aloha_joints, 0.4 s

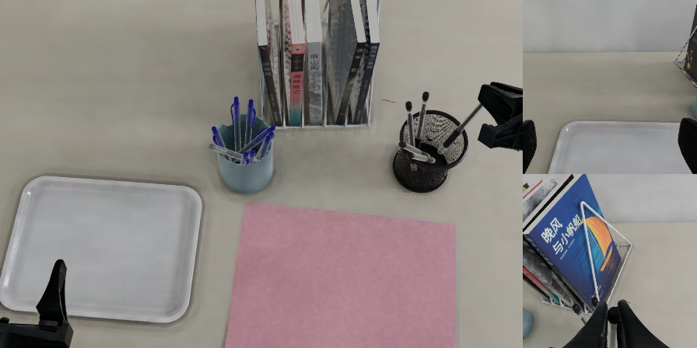R joints -19 89 -43 -86 -47 78, 394 -262 195, 76 49 -44, 38 -87 -32, 7. L joints -4 2 0 0 19 -1, 181 285 183, 96 -5 -26, -5 -100 0, 100. Camera 3 -4 853, 40 2 -92, 1 -100 -2
[-0.072, 0.030, -0.004, 0.001, 0.324, -0.021, 1.00, -0.326, 1.552, -0.757, -1.498, -0.815, 1.362, 0.07]

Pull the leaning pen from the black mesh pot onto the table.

[-0.072, 0.030, -0.004, 0.001, 0.324, -0.021, 1.00, -0.300, 1.451, -0.834, -1.652, -0.760, 1.532, 0.00]
